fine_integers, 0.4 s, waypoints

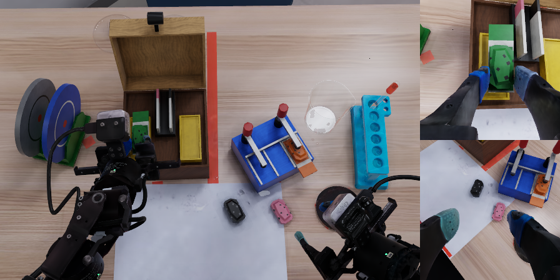R 187 -139 168, 54 58 -61, 73 -68 0, 50. L 340 127 105, 76 -10 -64, 1 -99 17, 24. Camera 29 10 901, 36 0 -93, -1 -100 0
18727,-13912,16766,-23357,-10135,-11435,4990,33970,12670,10504,27178,1200,12435,2363

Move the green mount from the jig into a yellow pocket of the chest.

18728,-13908,16767,-23345,-10131,-11441,5072,33983,12703,9469,27160,1250,12260,4
